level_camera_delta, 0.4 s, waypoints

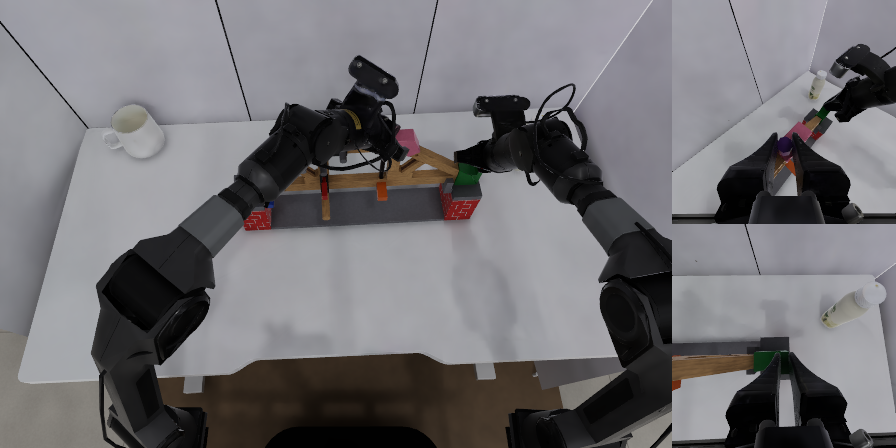R 261 661 458, -2 87 49, 100 0 4, 10. L 75 558 453, 54 63 55, 72 -1 -69, 18. Camera 834, -2 90 44, 100 2 0

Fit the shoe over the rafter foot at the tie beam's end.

R499499500500500500511 L500501501499501500512
